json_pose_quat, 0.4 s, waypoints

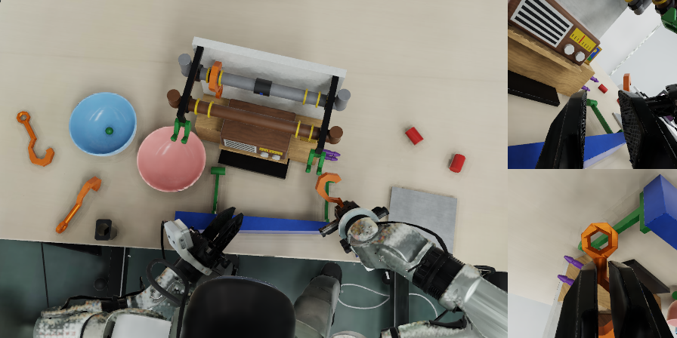R 255 -142 88, 47 15 -87, -60 78 -19, 9. L 207 48 117, 85 -52 9, -44 -60 67, 24. Camera 77 -5 940, 26 3 -97, 13 -99 0
{"right": {"position": [0.255, -0.142, 0.088], "rotation": [0.257, -0.332, 0.908, -0.009], "gripper": 0.009}, "left": {"position": [0.207, 0.048, 0.117], "rotation": [0.444, 0.670, 0.065, 0.592], "gripper": 0.024}}

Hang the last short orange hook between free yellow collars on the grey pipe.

{"right": {"position": [0.264, -0.090, 0.090], "rotation": [0.298, -0.512, 0.806, -0.017], "gripper": 0.000}, "left": {"rotation": [0.444, 0.669, 0.065, 0.592]}}
